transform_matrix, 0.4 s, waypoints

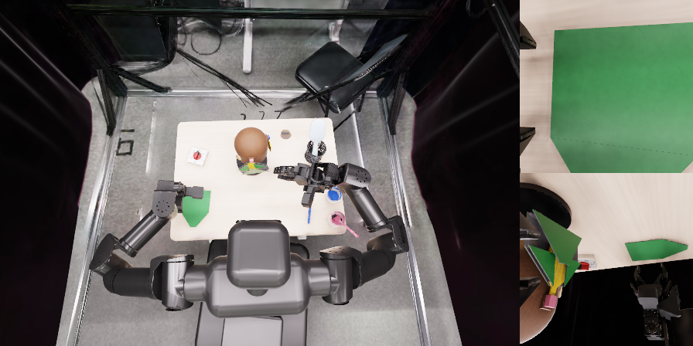R 405 -102 188, 25 86 -44, 13 42 90, 35. L 347 364 19, 1 14 -99, -100 5 0, 72. Camera 25 1 1270, 33 -2 -94, -4 -100 1
right matrix: -0.958 0.128 0.255 0.405 0.285 0.421 0.861 -0.102 0.003 0.898 -0.440 0.188; gripper: 0.035
left matrix: -0.050 -0.999 0.007 0.347 -0.988 0.051 0.144 0.364 -0.144 0.000 -0.990 0.019; gripper: 0.072

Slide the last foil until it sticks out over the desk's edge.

right matrix: -0.960 0.130 0.248 0.405 0.279 0.420 0.864 -0.101 0.008 0.898 -0.439 0.189; gripper: 0.034
left matrix: -0.052 -0.999 0.003 0.345 -0.988 0.051 0.144 0.364 -0.144 0.004 -0.990 0.014; gripper: 0.073
